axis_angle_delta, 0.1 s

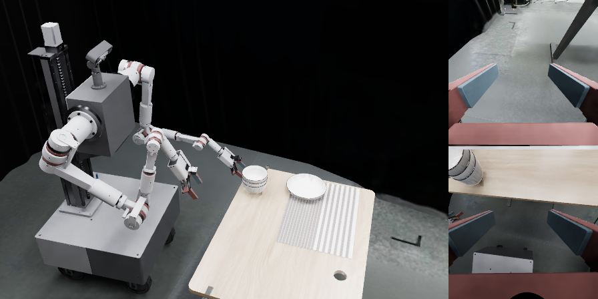R 568 -236 156, 42 15 -89, 7 -99 -13, 78. L 641 409 -222, 75 1 -66, 1 -100 -1, 78. Base. Camera 1014 -1567 1318, -20 80 -56, 97 24 0

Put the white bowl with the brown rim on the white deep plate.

right position: 0.0 0.0 0.0; rotation: 0.34 0.75 0.57 0.1
left rotation: 0.14 -0.95 -0.29 0.1
base: 0.7 -0.4 1.2
